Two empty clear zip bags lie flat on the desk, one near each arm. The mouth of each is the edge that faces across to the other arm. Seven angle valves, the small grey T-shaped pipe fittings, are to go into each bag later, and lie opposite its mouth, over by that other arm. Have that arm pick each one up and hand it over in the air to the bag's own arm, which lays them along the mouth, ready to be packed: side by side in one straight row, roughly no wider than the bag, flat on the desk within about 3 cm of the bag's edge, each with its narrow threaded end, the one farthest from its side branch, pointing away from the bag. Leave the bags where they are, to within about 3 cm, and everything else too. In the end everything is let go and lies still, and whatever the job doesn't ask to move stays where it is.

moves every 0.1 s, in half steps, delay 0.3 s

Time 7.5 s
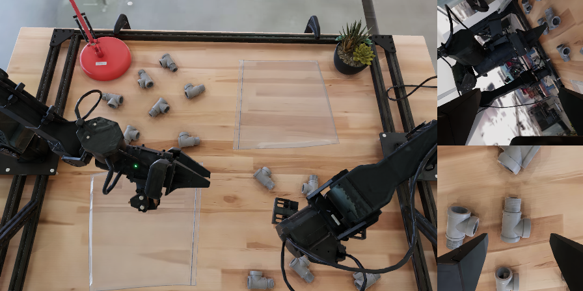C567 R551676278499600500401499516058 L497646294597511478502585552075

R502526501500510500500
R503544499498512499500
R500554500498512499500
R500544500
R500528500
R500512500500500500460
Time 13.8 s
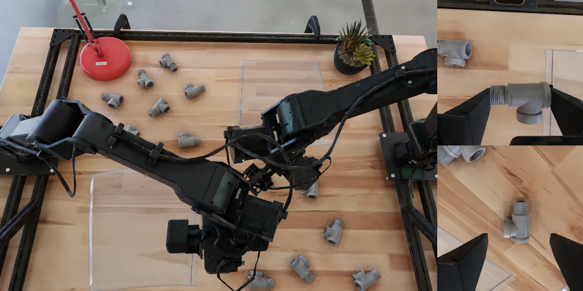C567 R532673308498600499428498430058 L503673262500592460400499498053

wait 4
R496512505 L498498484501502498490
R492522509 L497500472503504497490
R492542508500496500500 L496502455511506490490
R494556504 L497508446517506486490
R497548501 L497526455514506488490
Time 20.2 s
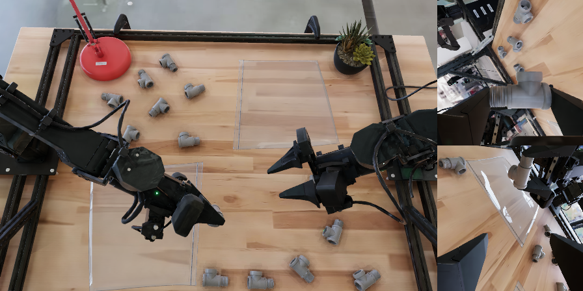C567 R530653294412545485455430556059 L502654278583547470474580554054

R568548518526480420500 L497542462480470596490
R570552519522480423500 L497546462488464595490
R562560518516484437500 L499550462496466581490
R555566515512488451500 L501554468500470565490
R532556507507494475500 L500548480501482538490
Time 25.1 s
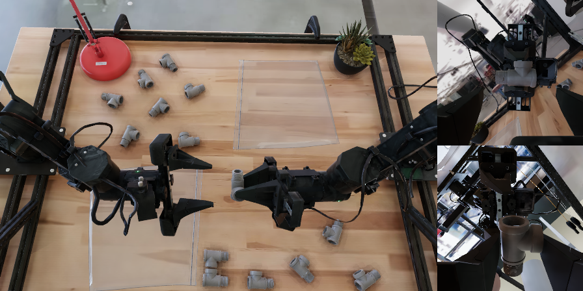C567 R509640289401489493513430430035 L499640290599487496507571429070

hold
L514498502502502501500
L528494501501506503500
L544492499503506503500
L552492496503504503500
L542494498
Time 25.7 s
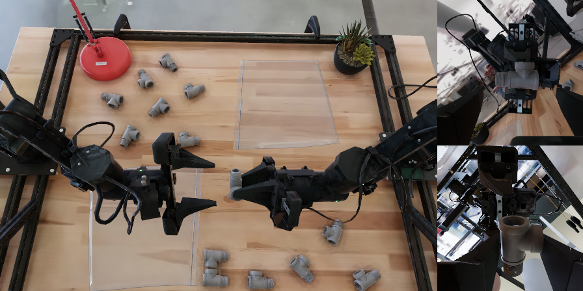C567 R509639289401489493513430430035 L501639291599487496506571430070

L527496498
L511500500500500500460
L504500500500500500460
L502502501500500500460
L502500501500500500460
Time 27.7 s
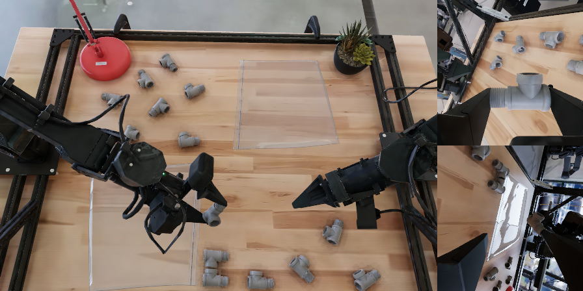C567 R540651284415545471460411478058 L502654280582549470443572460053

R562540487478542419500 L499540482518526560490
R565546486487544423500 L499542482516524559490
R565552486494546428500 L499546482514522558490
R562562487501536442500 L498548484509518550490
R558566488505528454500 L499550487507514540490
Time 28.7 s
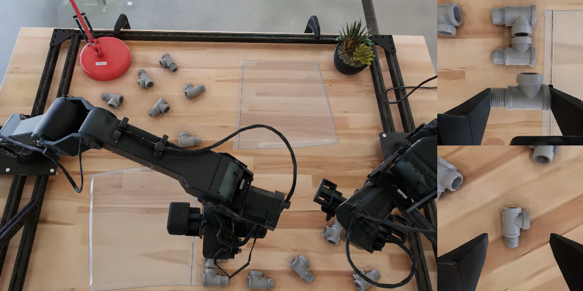C567 R569674278489597481412499547058 L503675272497596473400498504053

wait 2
R499512497 L499506497
R496526494 L500514496503500499490
R495544491 L502526496
R495552491500498500500 L503532499
R497542492 L500532500
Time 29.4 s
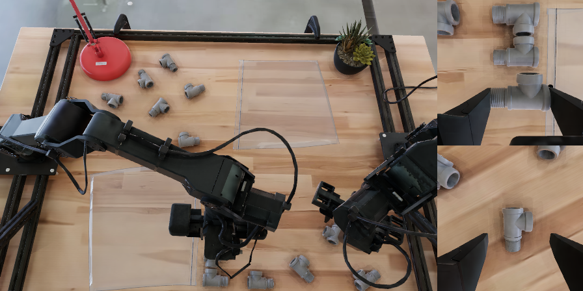C567 R569677277489598481411499546058 L503677271496596472400497504053

R498526495 L501526503
R499512497500500500460 L502518501
R500504500501500498460 L500512500
R500502500501500498460 L499506502503500499514
R499500502500500500466 L499502502503500499510
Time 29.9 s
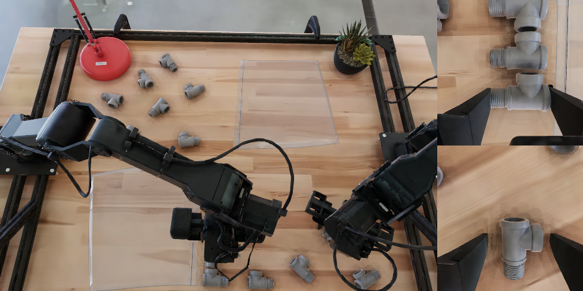C567 R568687276489597481411499545053 L503684271497596473400498505053

R497480501500500500466 L499486502500500500508
R495460502500502500466 L499472502
R466428507497496516490 L494448508498496490500
R445410516494486528490 L492432514496492479500
R430416516494470550490 L493436517492484462500
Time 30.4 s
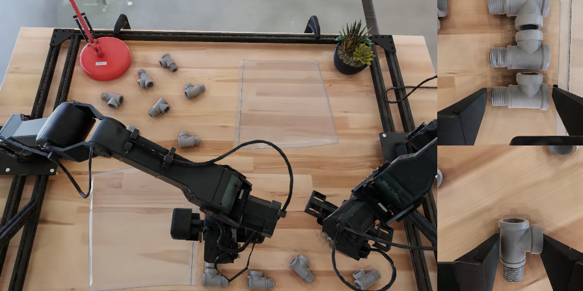C567 R568685276490598481411499546035 L503683271497596474400498505062

R432432516499458563490 L497446518489480450500
R435448514509454571490 L497458518487476444500
R437452514513454575490 L498460521483474443500
R439456515523458577490 L494462519481474444504
R439458515529462580490 L496462520477472442500
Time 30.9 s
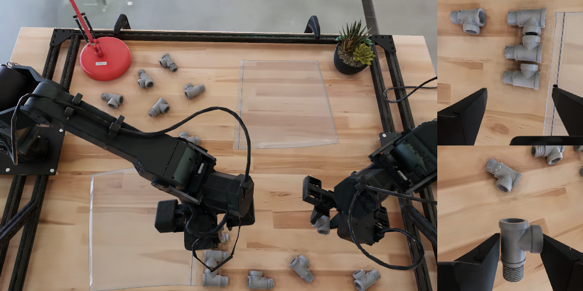C567 R554667279461588472409468525035 L501669275528591469404527493062

R440462513537470581490 L495464522474472443506
R439464515543476582490 L492466523474472443500
R439462515548484580490 L492464525472472444500
R438464517552490577490 L491464527470472444500
R434464517553500573490 L491460531467472445500
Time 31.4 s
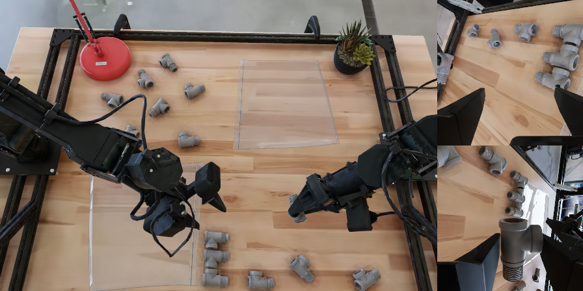C567 R539657282422554468449416483035 L499659279574559467433565465068

R428464521555508569490 L489462535466474446500
R423466521546514555490 L494460539471476455500
R422468519538516544490 L498460540476480464500
R438474513519510526490 L508474527487486479500
R456486507510506511490 L515486515493492491500
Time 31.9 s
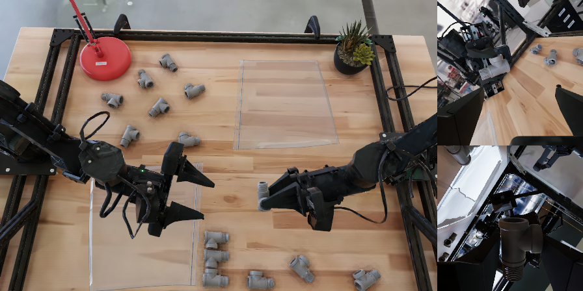C567 R523650286403513477502417445035 L497651286596514478475574438069

R478494501 L513496506
R494498499 L505500504
hold
hold
hold
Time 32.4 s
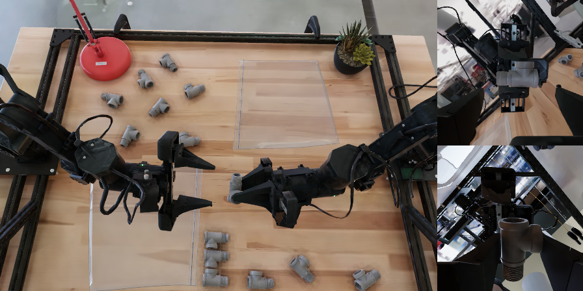C567 R509646289401496485513429430035 L499645292599494488495569428069

L514500497502502501500
L529500497
L547498496501504503500
L557496494
L544496493
L528498497
L513498499500500500460
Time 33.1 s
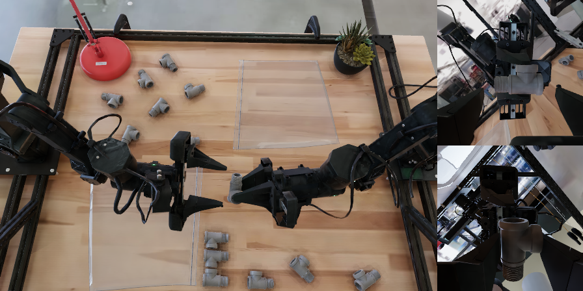C567 R509646289401496485513429430035 L504645291599495487494570429069

L504500500500500500460
L500500500500500500460
L502500501500500500460
R500500500500500500525 L500502500500500500460
R501500498500500500525 L500500500500500500460
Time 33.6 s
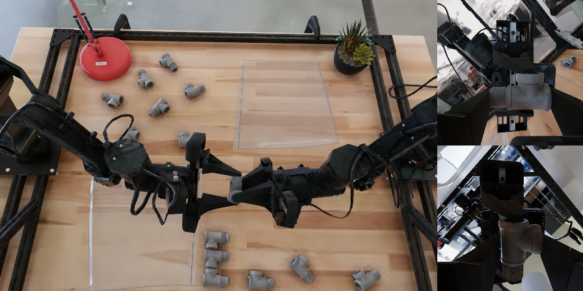C567 R509646289401496486513429430035 L511645290599496486493570429053

R520504498498498499522 L484504502
R541508496498496499505 L466508503500502500490
R568522475497486477500 L457528493513512521490
R583532453496478455500 L457546484526520542490
R578542444496478429500 L472552479537526560490
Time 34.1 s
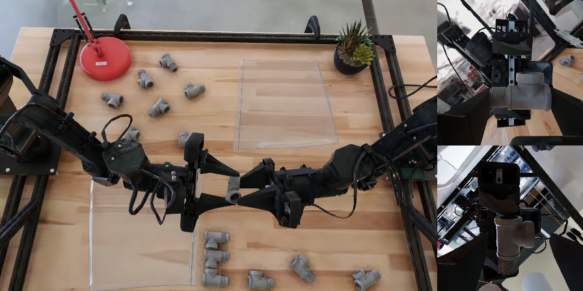C567 R510646288401496485514429430058 L510645290599496486492570429053

R566542448498480414500 L487548479543528566490
R555534452499488410500 L497538481540532569490
R555538454505494408500 L497542486536534572490
R551536452511502409500 L497540486531536574490
R551540452517506409500 L497540486527536573490
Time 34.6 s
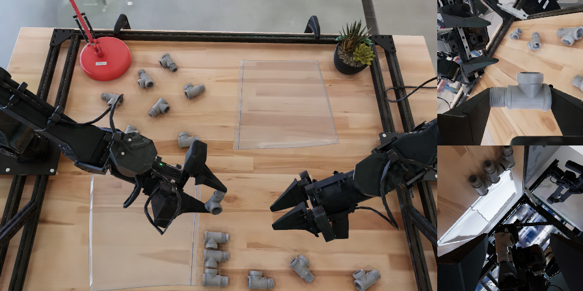C567 R530654277416544469486427433058 L502656286586543472449572453053

R553548453525510413500 L497542488523536573490
R553552453529512417500 L498544490519534573490
R546558454528510436500 L498546490514528565490
R540564458528506451500 L499548493509522554490
R523556473516502474500 L500540496504512530490
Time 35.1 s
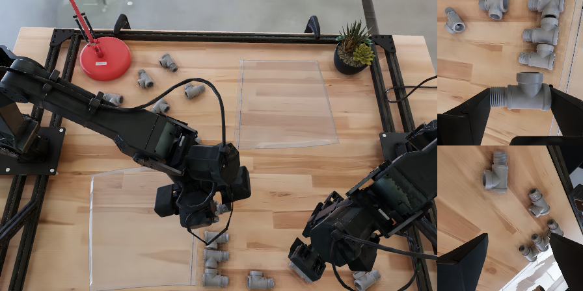C567 R543663265471594483439468428058 L503666283531590469405529490053

R513540486507502490500 L500532496501506513490
R502522494 L501516498
R500508500 L503504499
hold
hold
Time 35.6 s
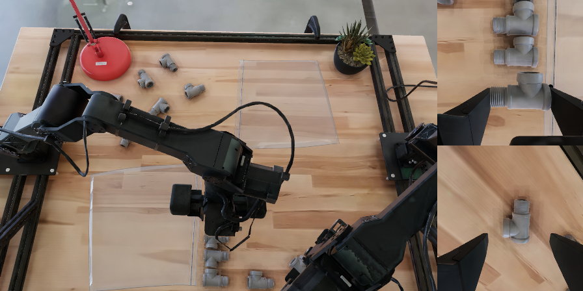C567 R549675258499600498431497427058 L503676281497596472400498504053

hold
hold
R497512503 L500508500
R492524508500502500500 L501516498
R496544505 L501528498
R497556503 L500534500503500499490
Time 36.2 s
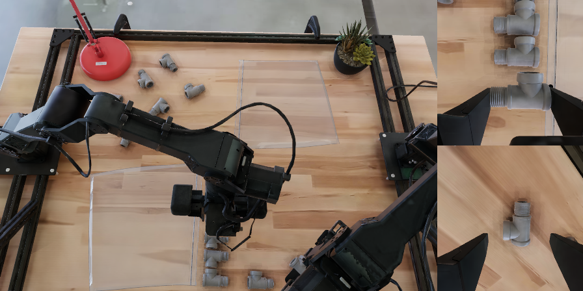C567 R549676258499600498431498428058 L503677281497596472400497504053

R498546499 L500532500
R500530500 L501528498
R498512499500502500460 L500516500
R500506500500502500460 L502510501
R498502499500500500460 L500506500500500500514
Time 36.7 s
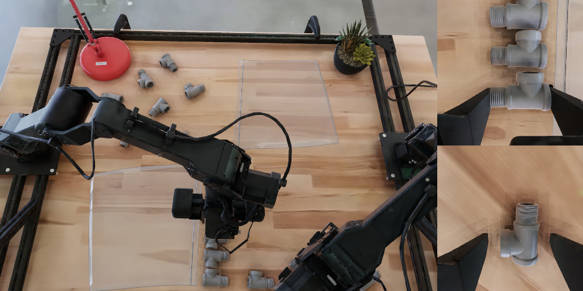C567 R548686259499600498430498429058 L503684281497596473400498504053

R500500500500500500466 L500502500500500500510
R497482501500502500466 L499484502500500500508
R498464506500502500466 L497464501
R481432518493516512490 L495440502500510480500
R466412533484530522490 L492424508500520461500
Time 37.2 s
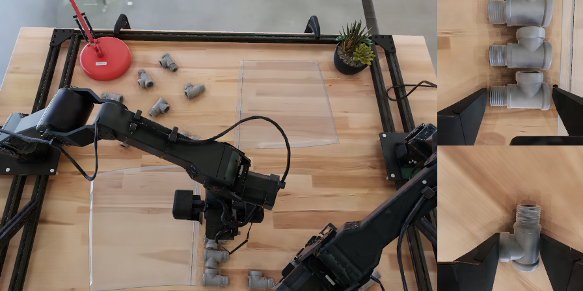C567 R548687259499600498430498429035 L503686281497596473400498504063

R455418539471546538490 L496432509503530436500
R453432543462554549490 L494444508508534425500
R454446541455558555490 L492456509514534421500
R452448540450558557490 L494456508518530418500
R454454541446556555490 L493458510522524418506
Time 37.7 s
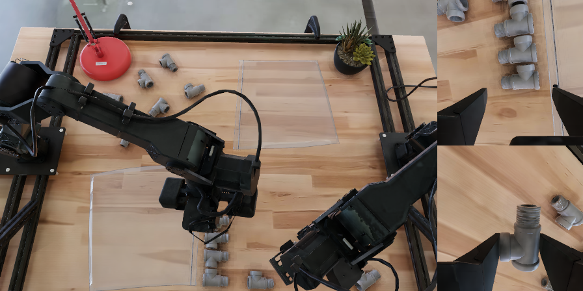C567 R543671264485598490420482443035 L502671282517594472404522516062

R452456540443554556490 L492460509524520419506
R453460543441550555490 L492458514528512420506
R452458545439548556490 L489456515530506421500
R449458548437542556490 L488454517531498424500
R446456551439540556490 L488452519532494427500
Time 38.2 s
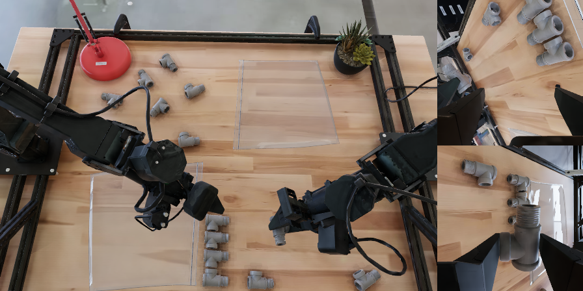C567 R530659275428564473432428511035 L499661285573563474453574548068

R441462551452532547490 L491448522527488438500
R440466548462526538490 L494450524522484449500
R451478533478516521490 L505464518513488471500
R464486517492508509490 L515480511506492487500
R481492505 L514492504
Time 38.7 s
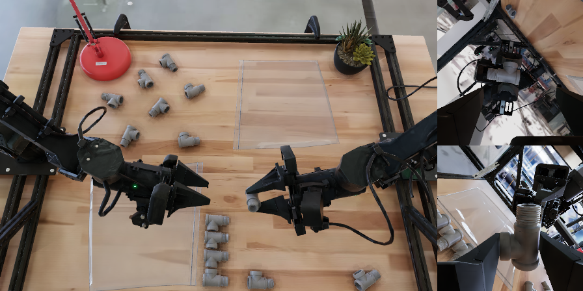C567 R516650287402513485480426564035 L497649289598514486499574568070

R495498502 L504498500
hold
hold
hold
hold
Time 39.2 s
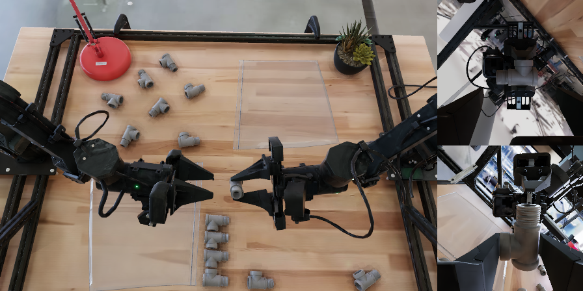C567 R509648290401506490489430570035 L499646290599505491503571571070

L515500500502504496500
L529500497502508494500
L547498496502508494500
L558496492500508496500
L545498496
L529498497
L512500497500500500460
L505500498500500500460
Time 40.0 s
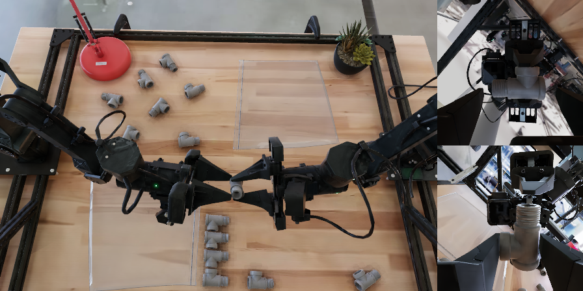C567 R509648290401505490489430570035 L507646290599502486508570571070

L500502500500500500460
L502500501500500500460
R500498500499500502525 L500500500500500500460
R499500502500500500525 L499498502500500500460
R519502497500498500522 L485500504
